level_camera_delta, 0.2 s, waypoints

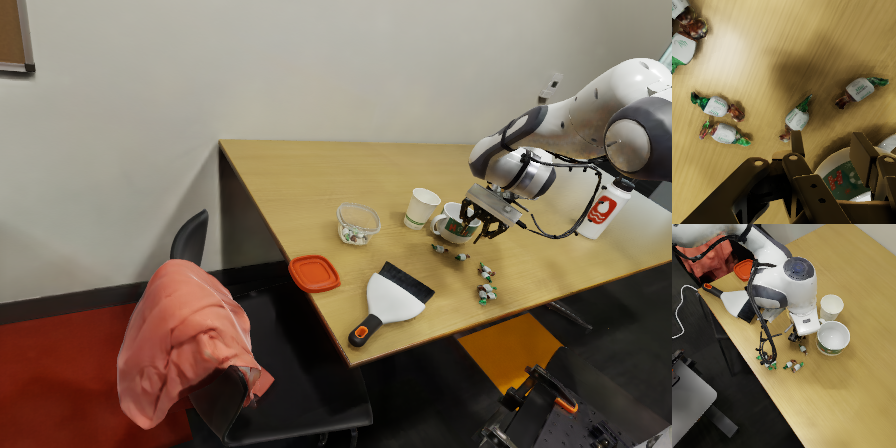R 561 574 926, -1 100 10, -79 -7 61, 40. Camera 666, 16 56 81, 96 -28 0

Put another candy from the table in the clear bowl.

R522523500504507502501
